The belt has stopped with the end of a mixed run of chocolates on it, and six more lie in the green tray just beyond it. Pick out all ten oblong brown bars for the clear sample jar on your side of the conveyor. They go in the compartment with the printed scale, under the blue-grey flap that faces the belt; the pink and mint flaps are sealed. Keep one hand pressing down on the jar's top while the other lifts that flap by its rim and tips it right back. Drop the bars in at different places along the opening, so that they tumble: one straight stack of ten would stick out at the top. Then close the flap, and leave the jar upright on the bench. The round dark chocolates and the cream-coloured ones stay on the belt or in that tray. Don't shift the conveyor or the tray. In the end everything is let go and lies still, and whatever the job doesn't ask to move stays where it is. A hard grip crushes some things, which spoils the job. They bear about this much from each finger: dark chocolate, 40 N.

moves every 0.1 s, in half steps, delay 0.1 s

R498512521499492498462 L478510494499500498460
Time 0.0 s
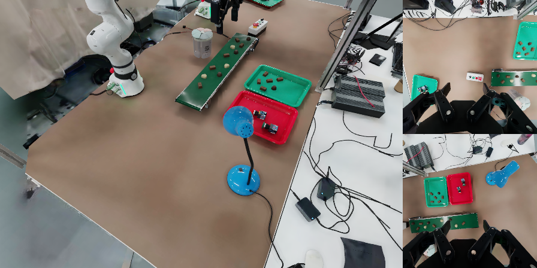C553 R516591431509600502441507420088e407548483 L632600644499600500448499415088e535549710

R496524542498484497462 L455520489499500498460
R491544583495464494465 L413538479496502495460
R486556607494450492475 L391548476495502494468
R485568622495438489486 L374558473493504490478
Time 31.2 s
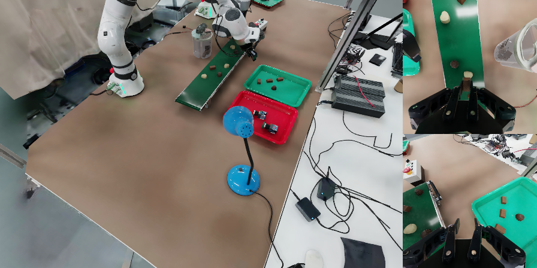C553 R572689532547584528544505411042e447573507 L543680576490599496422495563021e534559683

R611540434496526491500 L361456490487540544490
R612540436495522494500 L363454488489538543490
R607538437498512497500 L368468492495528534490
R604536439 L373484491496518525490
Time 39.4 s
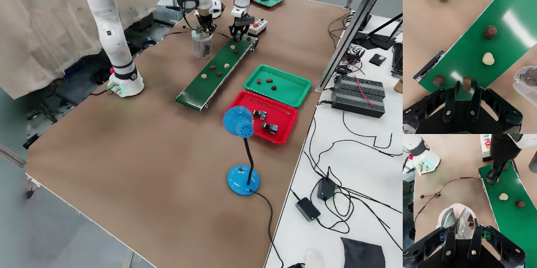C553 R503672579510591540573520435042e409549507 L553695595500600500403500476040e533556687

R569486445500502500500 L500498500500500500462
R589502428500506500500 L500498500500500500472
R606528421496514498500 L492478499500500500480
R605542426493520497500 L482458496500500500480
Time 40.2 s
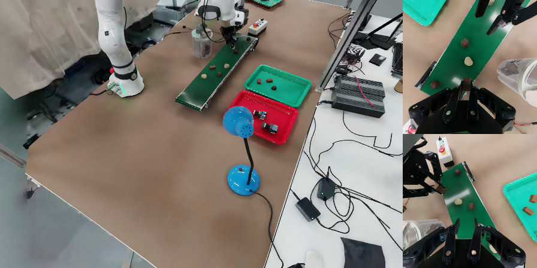C553 R538679550520593530556514418042e428557506 L542681589496600492400496501020e527552693

R605546426487532499500 L415468468476576522490
R605544426487534499500 L414466466479576525490
R606544428488532501500 L406464462484576529490
R605544424488530501500 L402464460488576531490
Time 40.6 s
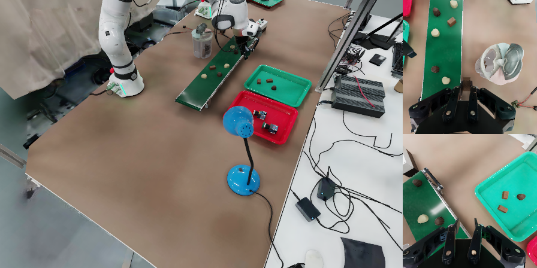C553 R559688533526595516534506406042e442568508 L523674583474595484418487555020e525551695

R606544425490526503500 L396478459493558527490
R606544428491524501500 L396488462497540520490
R603544430496514501500 L419508477499520508490
R603542428498506501500 L449516488500506503490
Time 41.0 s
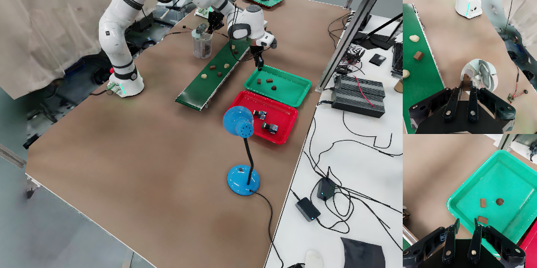C553 R580697517527596504516500401042e455585509 L502670576454589493447479582020e531556687

R579532445 L489514498
R558522468 L497506500
R526508496
R510502503
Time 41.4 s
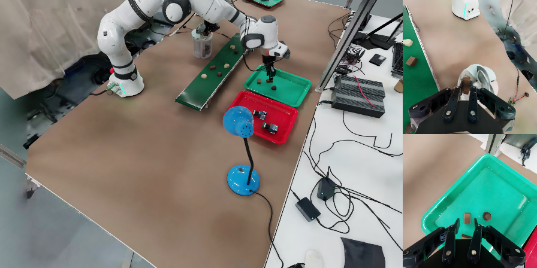C553 R594703506527596503514500401042e463601504 L498672575454588494448479583020e531557685

R501500504
hold
R498502504
hold
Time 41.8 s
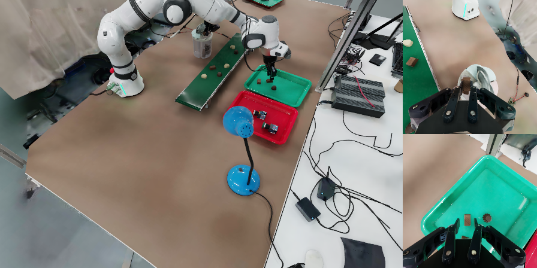C553 R595703506527596504514500401042e464603504 L498672575454588494448479583020e531557685

hold
hold
hold
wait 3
R502512499 L500500500502500499522
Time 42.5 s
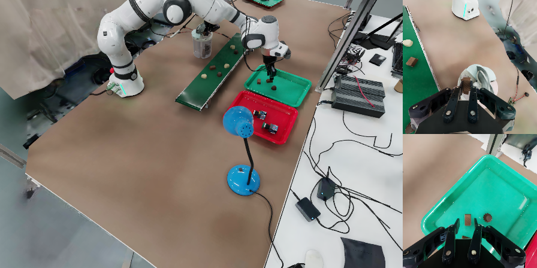C553 R595703507527596504514500401042e464603504 L498672575454588494448479583020e531557685

R503524500 L500500500502500499522
R504534499 L499500498500500500522
R507534500 L499500498500500500513
R506520501
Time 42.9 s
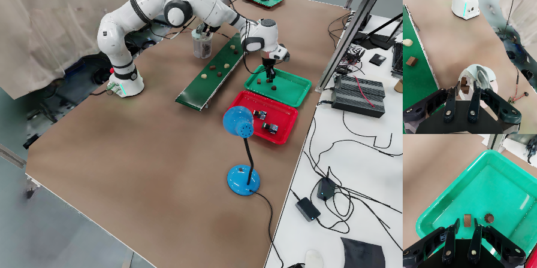C553 R595708507527596504514500401042e465605504 L498672575454589494448479583040e531557685

R506510501
R504502502
hold
hold
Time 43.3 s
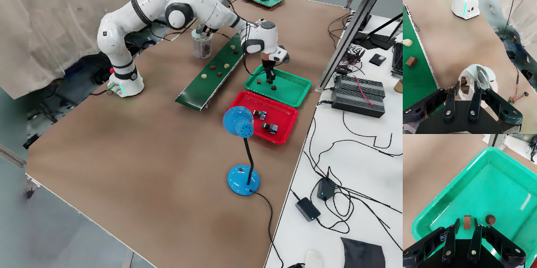C553 R595710507527596504514500401042e465607504 L498672575454589494448479583042e531557685

hold
hold
hold
hold
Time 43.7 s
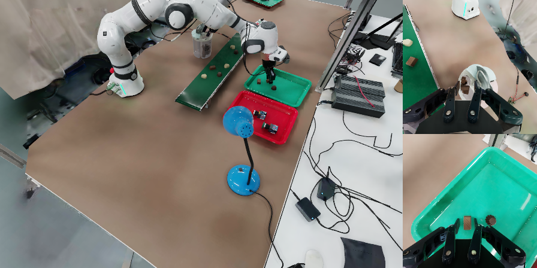C553 R596710507527596504514500401042e465608504 L498672575454589494448479583042e531557685

hold
R500502500500498500460 L514486509
R502500499500498500460 L530470520
R500500500500498500461 L558460559498496494500
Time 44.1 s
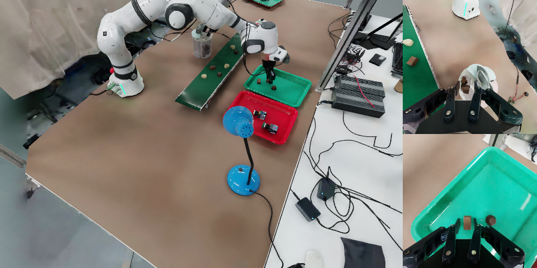C553 R596710507527596504514500401034e465608504 L500671575454589494448479583042e530556687

R500498500500500500472 L571462591498492487500
R488478507500500500480 L574478619497488475500
R478456511500500500480 L571484621499484471500
R444430538502494499480 L573490620500482470500
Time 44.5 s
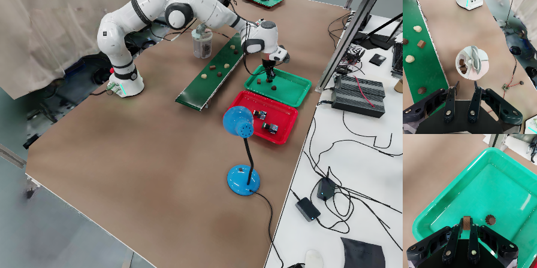C553 R595710507527596504515500401021e465607504 L513664590463592491442485580042e520548701

R416424558502490499490 L574490619500482470500
R389436576503482498490 L574492615501486477500
R386450578506476498490 L568492614500488483500
R388460577510468497490 L554494587500494493500
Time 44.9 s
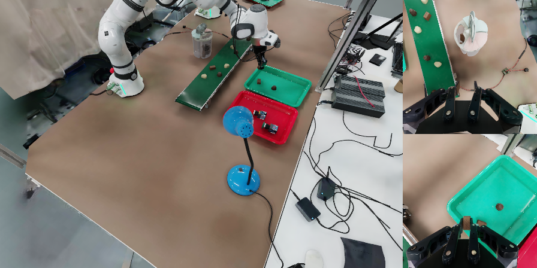C553 R578694521527596509525502403021e453582507 L530662617486598488430499571042e496547724

R390460577510464497490 L535494561
R387456580513462498490 L512498526
R387458582513462501490 L505502511
R390460580513462501490
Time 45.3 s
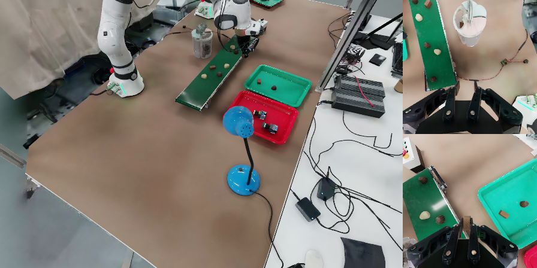C553 R555685538523595523550509414021e440565505 L536661627488598487429500570042e490549732

R390458580513462501490
R388456581512464503490
R387456580511466505490
R390460580510472503490
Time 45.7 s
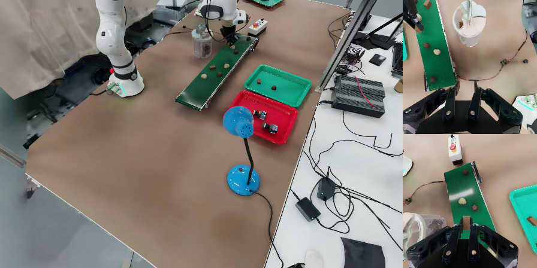C553 R536677554515593535569516429021e428557503 L536661627488598487429500570042e490549732

R390462580508476501490
R392480576506486501490
R398492574503494500490
R427514553
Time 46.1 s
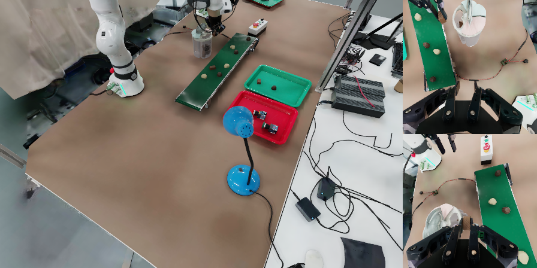C553 R510670573506591542580521444021e415550504 L536661627488598487429500570042e490549732

R455522533
R486514508
R498506501
hold
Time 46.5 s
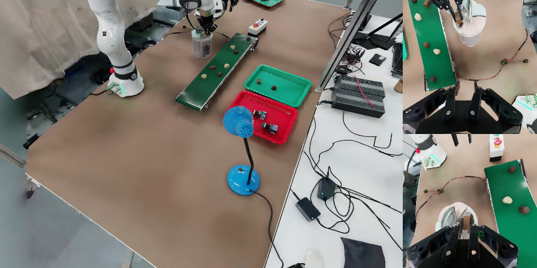C553 R502673579506591542580521444021e411549506 L536661627488598487429500570042e490549732

hold
hold
R502500499500500500522
R500500497500500500522
R517490483500500500522
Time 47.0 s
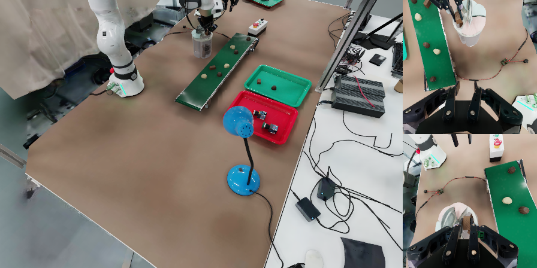C553 R502672579506591542580521444021e411549506 L536661627488598487429500570042e490549732

R532480469500500500513
R566488437497496502500
R585504416492492503500
R599534405487486502500
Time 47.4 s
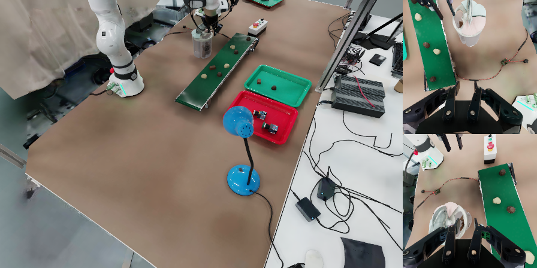C553 R511670570506591541581519445042e414550504 L536661627488598487429500570042e490549732

R599546411484480502500
R595548416480476502500
R597546412477474502500
R599546408476474500500
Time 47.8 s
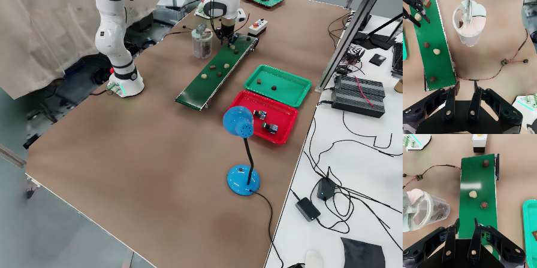C553 R531679551500596529588514456042e431558501 L536661627488598487429500570042e490549732

R599548411474474499500
R599548411476476498500
R599546411476476498500
R597546409479478495500
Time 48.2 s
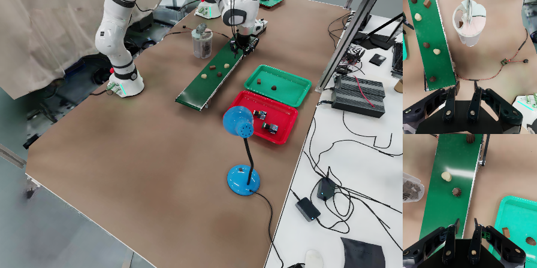C553 R551690532498599512596506471042e447572500 L536661627488598487429500570042e490549732

R599546408480482497500
R597546412488488497500
R595546413492494499500
R573532434
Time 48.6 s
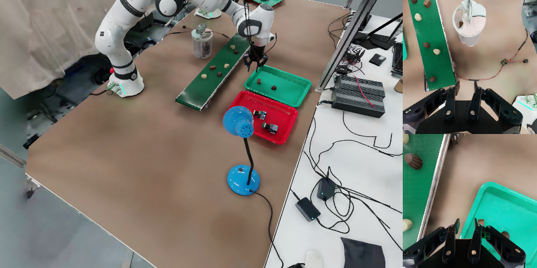C553 R568699516500600501598501482042e458587499 L536661627488598487429500570042e490549732

R553522454
R524504485
R508500494
hold
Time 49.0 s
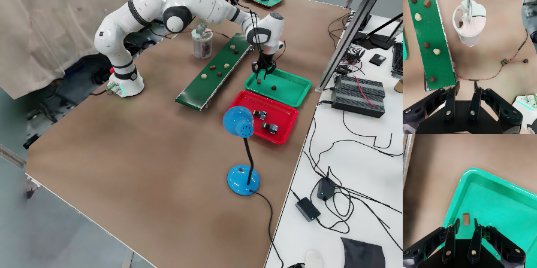C553 R580704506500600500599500483042e465603496 L536661627488598487429500570042e490549732

hold
R498498497
R498498497
hold
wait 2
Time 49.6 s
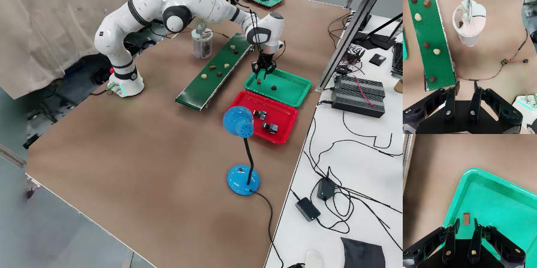C553 R579704505500600500599500483042e465603496 L536661627488598487429500570042e490549732

hold
R499512498
R498524497
R496532495
R498532494
R500520497
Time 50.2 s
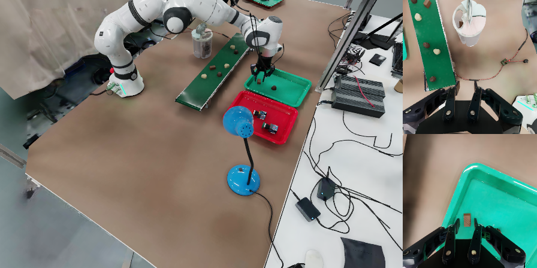C553 R579708505500600500598500483042e465603496 L536661627488598487429500570042e490549732

R503512500
R503506500
hold
hold
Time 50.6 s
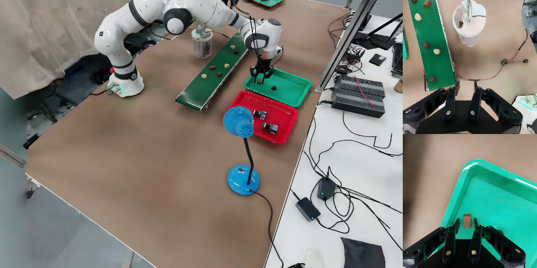C553 R578711504500600500598500483042e465604496 L536661627488598487429500570042e490549732

hold
R503500500500500500460
R503500500500500500460
R501500502500500500461
R500500503501500502472
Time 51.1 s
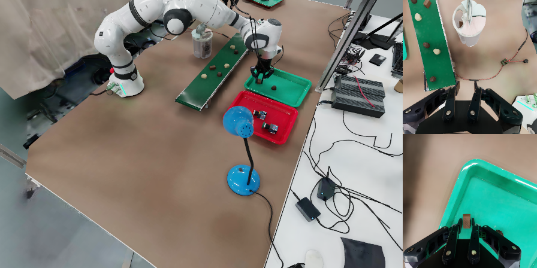C553 R579711504500600500598500483025e465604496 L536661627488598487429500570042e490549732

R493476507501500502479
R488452511500500500479
R461416531503504500479
R436400549506510501490
